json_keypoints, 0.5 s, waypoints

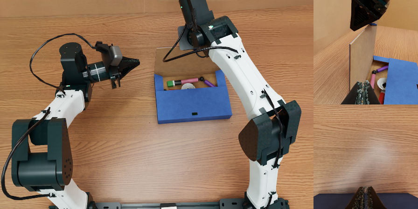R 508 -85 199, 57 0 -82, 7 -100 5, 0. L 421 92 199, 30 -95 -11, -95 -31 3, 0. Camera 20 33 895, 36 0 -93, -3 -100 -1
{"right": {"points": [439.5, -85.0, 298.1, 506.9, -75.1, 198.9, 508.4, -95.0, 199.9]}, "left": {"points": [385.1, 205.5, 213.0, 411.8, 88.8, 199.7, 430.9, 95.0, 199.1]}}

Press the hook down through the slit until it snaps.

{"right": {"points": [396.8, -92.8, 310.6, 450.2, -80.3, 203.4, 451.7, -100.2, 203.7]}, "left": {"points": [385.1, 205.5, 213.1, 411.7, 88.8, 199.8, 431.0, 95.0, 199.2]}}
